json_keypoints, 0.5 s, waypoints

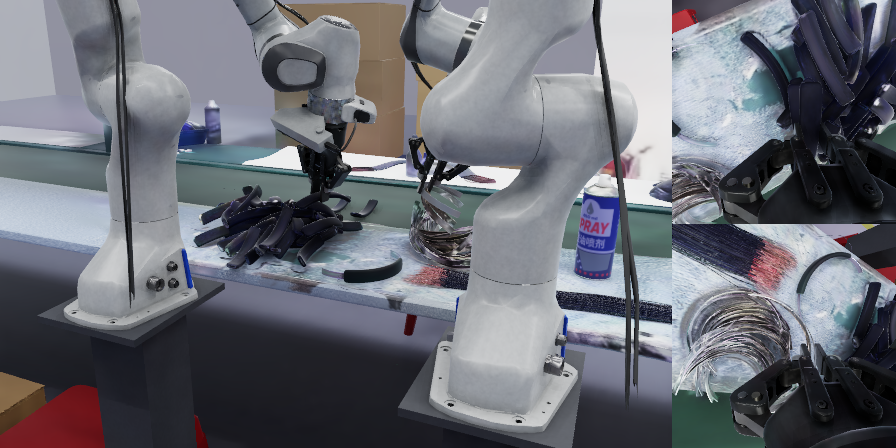R 368 -75 144, -15 31 -94, -36 87 34, 13. L 319 131 124, 17 20 -97, 35 91 25, 24. Camera -784 -407 449, 87 39 -30, 41 -91 0
{"right": {"points": [386.1, -111.6, 257.1, 373.9, -89.1, 138.7, 362.3, -60.6, 149.8]}, "left": {"points": [298.3, 106.5, 240.0, 326.3, 150.6, 129.7, 311.0, 110.5, 118.7]}}

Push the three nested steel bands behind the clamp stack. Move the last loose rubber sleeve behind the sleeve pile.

{"right": {"points": [382.3, -118.7, 284.6, 366.1, -92.5, 168.1, 359.3, -74.8, 174.8]}, "left": {"points": [291.4, 108.2, 263.7, 314.6, 142.1, 150.5, 307.3, 123.6, 145.4]}}
